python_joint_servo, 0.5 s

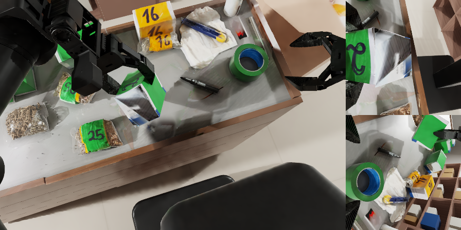R joints 11 -27 -33 -120 -2 33 88, 383 -321 115, 45 73 -51, 85 -53 -1, 95. L joints -83 30 -87 -64 14 -64 -83, 415 58 119, -32 -36 -88, 4 92 -39, 72. Camera 153 49 745, 26 -8 -96, -29 -96 0
right.servo_j([0.184, -0.470, -0.583, -2.099, -0.026, 0.583, 1.533])
right.gripper.move(0.095)
left.servo_j([-1.443, 0.531, -1.518, -1.121, 0.245, -1.124, -1.455])
left.gripper.move(0.072)

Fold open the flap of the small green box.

right.servo_j([-0.138, -0.562, -0.139, -1.911, -0.264, 0.685, 1.539])
left.servo_j([-1.361, 0.593, -1.608, -1.001, 0.693, -0.676, -1.516])
left.gripper.move(0.055)
